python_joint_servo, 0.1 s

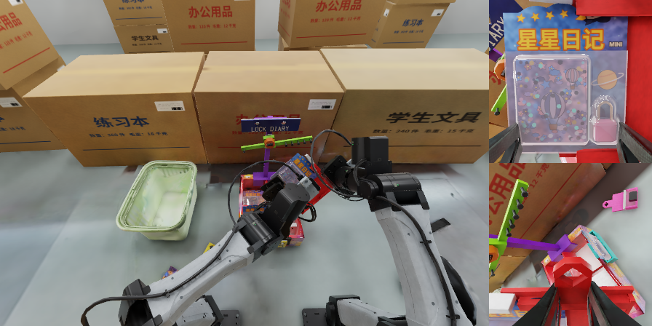R joints 2 72 92 -63 -5 49, 323 -175 346, 73 11 -68, -44 -68 -59, 26. L joints -54 72 68 -22 -32 24, 299 -52 315, 88 -29 -37, -46 -67 -58, 78. Camera -71 69 822, 68 1 -73, -1 -100 -2
right.servo_j([0.039, 1.258, 1.612, -1.102, -0.079, 0.848])
right.gripper.move(0.026)
left.servo_j([-0.934, 1.256, 1.183, -0.385, -0.567, 0.418])
left.gripper.move(0.078)

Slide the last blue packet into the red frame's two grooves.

right.servo_j([0.039, 1.258, 1.612, -1.102, -0.077, 0.848])
right.gripper.move(0.014)
left.servo_j([-0.938, 1.248, 1.161, -0.371, -0.546, 0.410])
left.gripper.move(0.067)
